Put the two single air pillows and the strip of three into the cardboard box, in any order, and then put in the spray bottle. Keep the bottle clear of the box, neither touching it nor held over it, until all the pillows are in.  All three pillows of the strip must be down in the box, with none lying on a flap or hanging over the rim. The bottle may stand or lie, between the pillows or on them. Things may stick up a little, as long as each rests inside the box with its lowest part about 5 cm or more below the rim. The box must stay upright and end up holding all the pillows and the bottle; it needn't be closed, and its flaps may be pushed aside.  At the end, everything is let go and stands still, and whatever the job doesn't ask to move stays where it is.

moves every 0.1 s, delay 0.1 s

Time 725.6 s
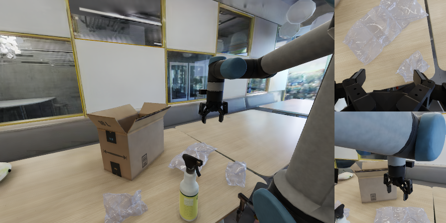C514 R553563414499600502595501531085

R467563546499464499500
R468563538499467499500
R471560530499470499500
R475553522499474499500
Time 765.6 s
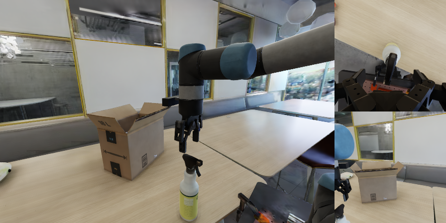C514 R517562351500600500558500581085

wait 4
R499517502500506500500
R501548504500517500500
R502561503500521500500
R503541501500514500500
R501513501500504500500
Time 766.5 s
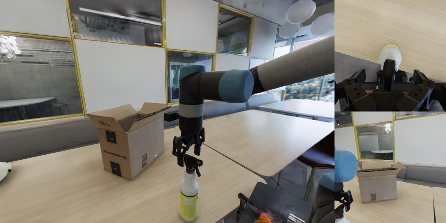C514 R517576352500600500571500570085

hold
hold
hold
hold
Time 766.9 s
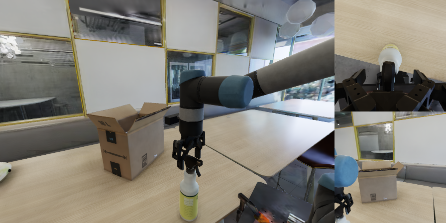C514 R518578352500600500572500569085

R500500500500501500460
R500500500500501500460
R500500500500500500460
R500500500500500500460
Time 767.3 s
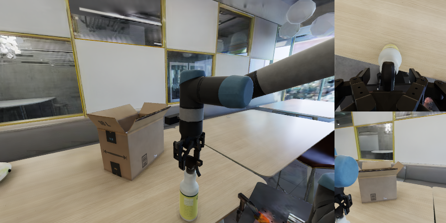C514 R518578352500600500573500569055

R500500500500500500460
R500500500500500500460
R500500500500500500470
R500500500500500500480
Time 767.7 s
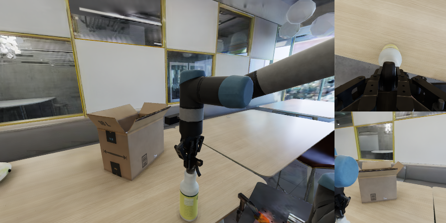C514 R518578352500600500573500569020

R500500500500500500479
R500500500500500500479
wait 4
R500492500
R500484500
R500468500500503500490
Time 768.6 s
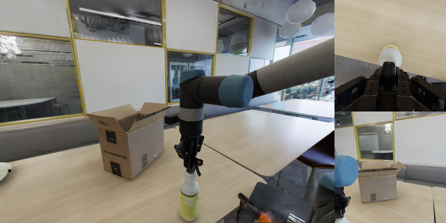C514 R518577352500600500573500569020

R500458500500506501490
R499445501501511502490
R499439501502515503490
R498434501502518503490
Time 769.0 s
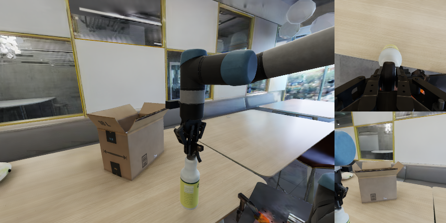C514 R518562352499600500579501562020

R499434501501518503490
R496435503501518503490
R494435506501518504490
R488436510501518504490
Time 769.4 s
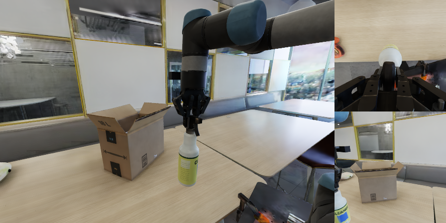C514 R517539353496600502590503543020

R484438514501517504490
R478442519500517503490
R474445522500517503490
R469451526500518504490
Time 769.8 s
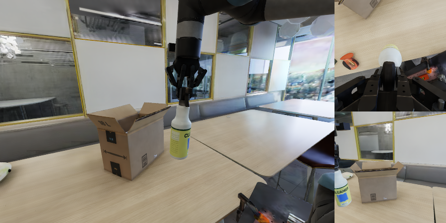C514 R511517359493600504597506522020

R466455529500518504490
R463460532500518504490
R461463533499517504490
R459464534500517504490
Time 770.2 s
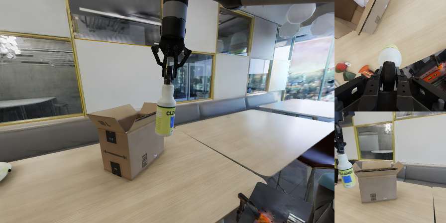C514 R499502369489599506599511499020

R459465535499517504490
R459465535499517504490
R459466535499517504490
R459466534499517504490
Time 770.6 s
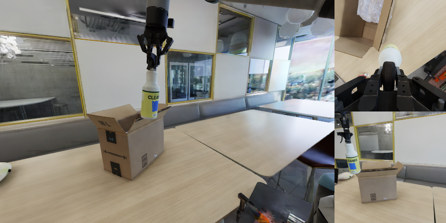C514 R482488384486599508596516475020

R459466534499517504490
R465470529499515504490
R470475524499512504490
R483487512499507502490
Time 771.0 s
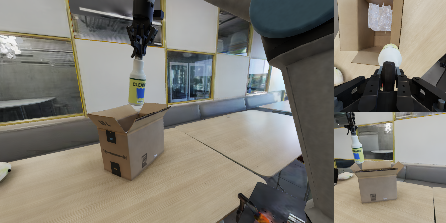C514 R470478394483598509589519459020

R492494504
hold
hold
hold
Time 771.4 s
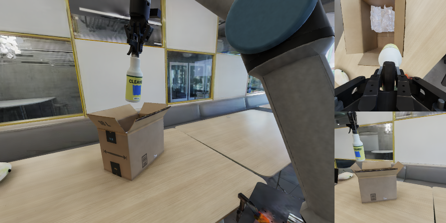C514 R467476396482598509587520455020

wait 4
R494508506
R479534520499500498490
R460573539497500496490
R445613551496500493490
R440643553495500492490
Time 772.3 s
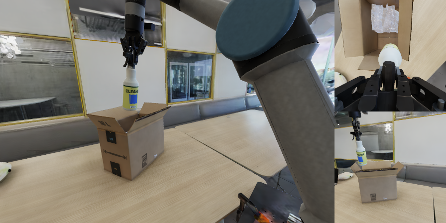C514 R455497407486599507588515454020

R461602533497500494490
R467609527497501495490
R470621522497501494490
R475607518497500495490
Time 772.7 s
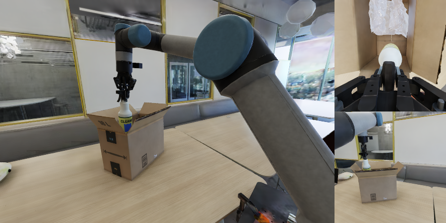C514 R442533417493600503588508453020

R483595509498500495490
R490584505498500496490
R490585504498500495490
R497539501
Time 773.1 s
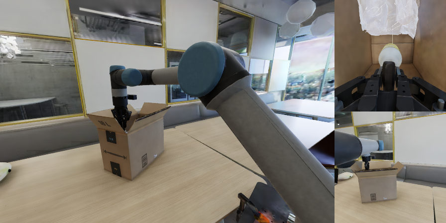C514 R435570421499600500588501453020

R500511500
R501503500
R501502500
R501502500
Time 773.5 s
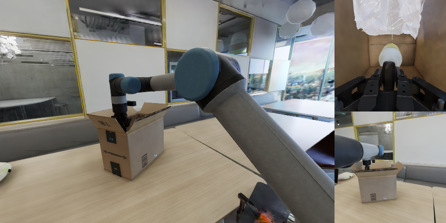C514 R434576421500600500588500453020

hold
hold
hold
R500500500500500500540
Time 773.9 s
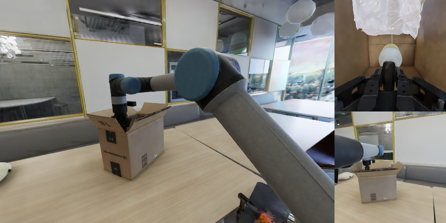C514 R434576421500600500588500453020

R500499500500500500540
R500498500500500500540
R500497500500500500540
R500491500500500500540
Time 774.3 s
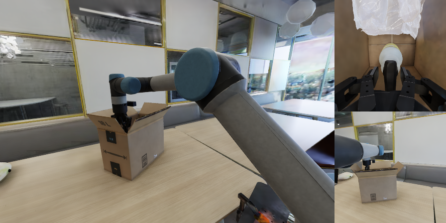C514 R434576421500600500588500453046

R500486500500500500533
R500471500500500500522
R500459500500500501510
R504443503501500502500
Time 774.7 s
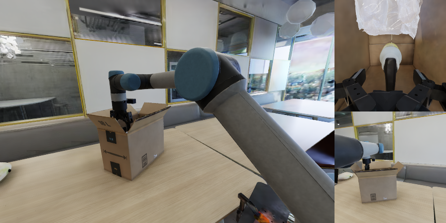C514 R434570421501600500588499453085

R508436505502500503500
R516432511503500504500
R521434515503500505500
R526436518502500505500
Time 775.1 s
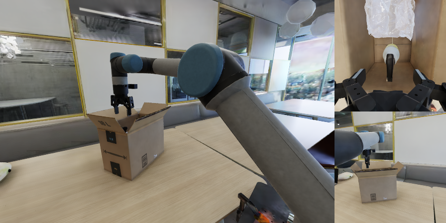C514 R438549424497600502588503454084

R526436518502500505500
R523444515502500504500
R519453512502500503500
R511473506
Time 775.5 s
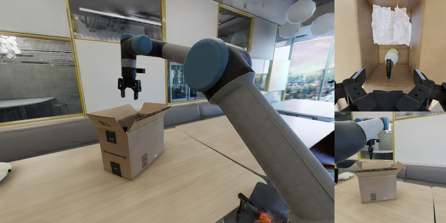C514 R446529430492600504588509454084

R505487503
hold
hold
hold
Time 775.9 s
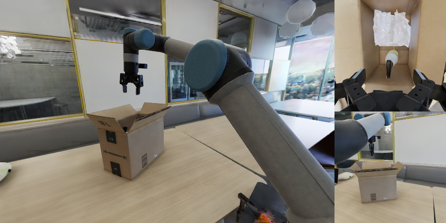C514 R448524431491599505588510454084

hold
hold
hold
hold
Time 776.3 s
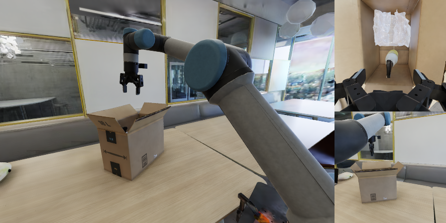C514 R448524431491599505588510454084

hold
hold
hold
hold
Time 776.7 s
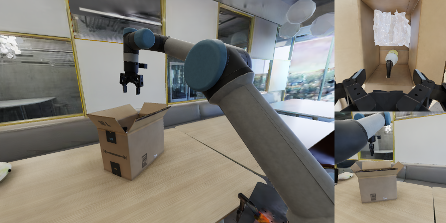C514 R448524431491599505588510454084

hold
hold
hold
hold
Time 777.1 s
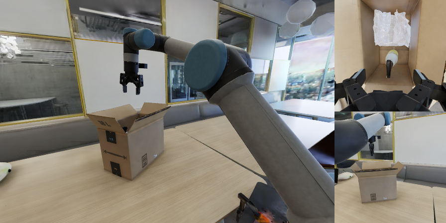C514 R448524431491599505588510454084

done
